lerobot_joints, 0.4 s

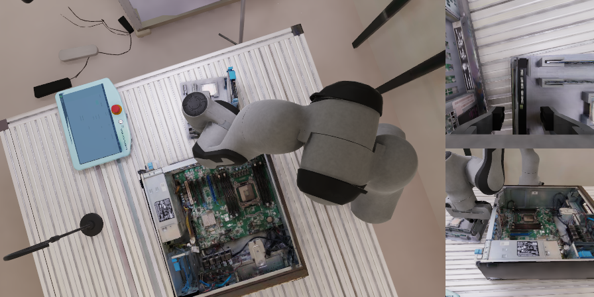R joints -2 23 -7 -137 12 154 8, 470 -83 70, -8 5 -99, 30 -95 -8, 46. Camera 390 69 1169, 1 -8 -100, -99 -17 0
{"j1.pos": -2.4, "j2.pos": 23.1, "j3.pos": -6.8, "j4.pos": -136.7, "j5.pos": 11.6, "j6.pos": 153.9, "j7.pos": 8.1, "grip.pos": 59}

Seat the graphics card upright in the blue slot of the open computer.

{"j1.pos": -2.3, "j2.pos": 22.6, "j3.pos": -6.8, "j4.pos": -136.9, "j5.pos": 11.5, "j6.pos": 153.9, "j7.pos": 8.3, "grip.pos": 59}
